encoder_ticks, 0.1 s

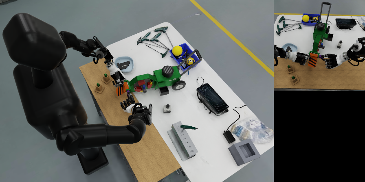R joints 69 -13 -23 62 66 0 -31, 362 23 121, 41 91 -3, -17 5 -98, 14, tips -40 131 183, -44 170 202, -47 126 145, -65 132 133, -87 137 128. L joints -44 24 -10 -48 11 -36 13, 360 92 100, -9 -99 9, 56 -13 -82, 4, tips 36 116 195, 39 157 206, 41 119 149, 61 124 139, 84 127 136. Camera 92 -569 1270, 24 44 -86, 87 -49 0
2835,1905,1788,2751,2797,2047,1696,14,-40,131,183,-44,170,202,-47,126,145,-65,132,133,-87,137,128,1552,2323,1934,1499,2176,1634,2201,4,36,116,195,39,157,206,41,119,149,61,124,139,84,127,136

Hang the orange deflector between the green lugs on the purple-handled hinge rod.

2834,1910,1790,2748,2798,2045,1696,30,-40,129,184,-44,174,203,-47,126,145,-65,132,133,-87,137,128,1552,2323,1934,1499,2176,1634,2201,0,36,116,195,39,158,207,41,119,149,61,124,139,84,127,136
